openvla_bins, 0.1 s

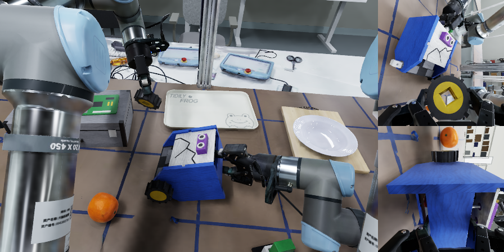R 78 101 701, -86 -6 51, -30 -75 -59, 61. L -114 -77 704, 25 94 -24, 7 -27 -96, 75. Camera 642, 4 -76 -65

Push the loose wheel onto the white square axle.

128 128 128 128 128 128 65 134 138 142 118 112 132 101
